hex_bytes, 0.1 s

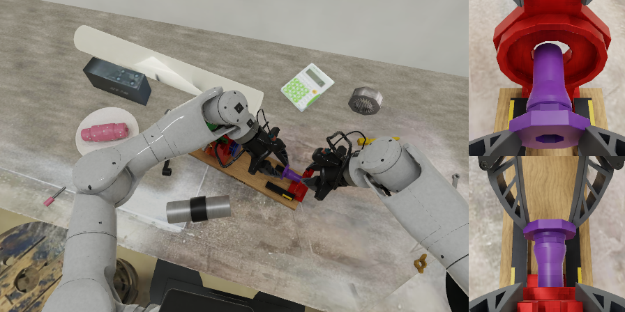R 198 805 282, -44 87 24, 49 0 87, 32. L 134 858 320, 62 71 -34, -48 0 -88, 43. Camera 965, 0 92 39, 100 0 0

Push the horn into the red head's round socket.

800800800800800800FFF840800845800800800FFF
